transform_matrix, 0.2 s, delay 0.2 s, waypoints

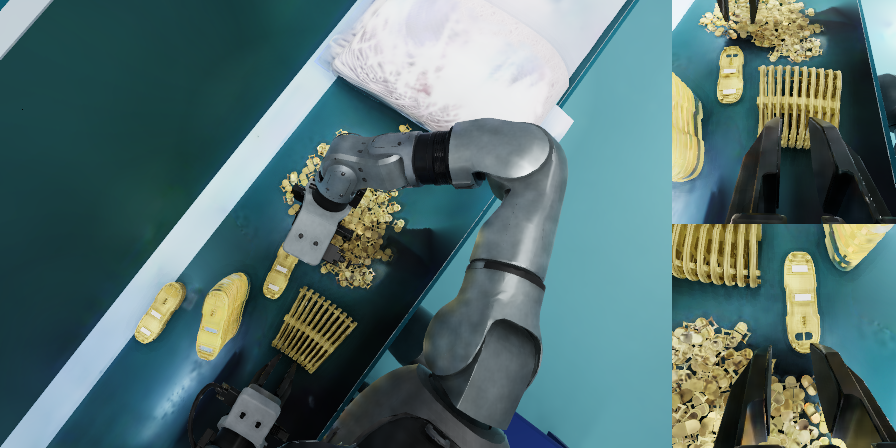R 210 -133 52, -3 56 -83, 98 19 9, 25. L 125 19 73, 10 -85 -51, -99 -11 0, 17. Camera 136 -108 759, 8 -10 -99, -78 -63 0
right matrix: -0.202 0.979 -0.033 0.210 0.808 0.186 0.559 -0.133 0.553 0.086 -0.829 0.052; gripper: 0.025
left matrix: 0.061 -0.993 0.098 0.125 -0.509 -0.115 -0.853 0.019 0.858 0.002 -0.513 0.073; gripper: 0.017

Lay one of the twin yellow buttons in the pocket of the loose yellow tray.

right matrix: 0.077 0.990 0.121 0.190 0.823 -0.132 0.553 -0.143 0.563 0.057 -0.824 0.057; gripper: 0.023
left matrix: 0.064 -0.993 0.100 0.125 -0.510 -0.119 -0.852 0.018 0.858 0.003 -0.514 0.073
